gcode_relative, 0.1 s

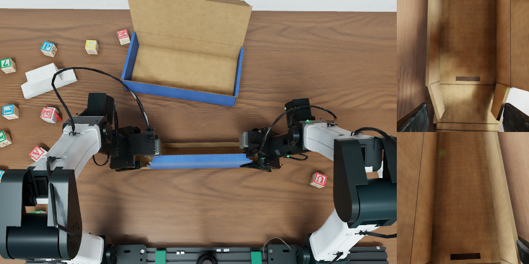R 272 -106 25, -2 74 -67, 100 2 0, 64. L 266 170 40, 3 -46 -89, -100 -4 -2, 61. Camera 40 41 903, 32 -2 -95, 0 -100 2

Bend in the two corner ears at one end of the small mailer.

T1 G91 G1 X0.0 Y0.0 Z0.0 A0.0 B0.0 C0.0 S63.1
T2 G91 G1 X0.0 Y0.0 Z0.0 A0.0 B0.0 C0.0 S59.9
